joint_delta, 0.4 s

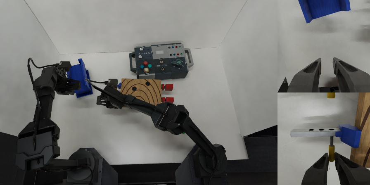R joints 57 46 -27 -2 72 63, 291 160 99, 2 -1 -100, -7 -100 1, 9. L joints 11 -1 21 -1 70 16, 329 363 216, 0 0 -100, -8 -100 0, 18. Camera -20 32 1017, 39 -1 -92, -4 -100 -1

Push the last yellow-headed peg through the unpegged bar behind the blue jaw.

R493509482500503490491 L500500500500500500499
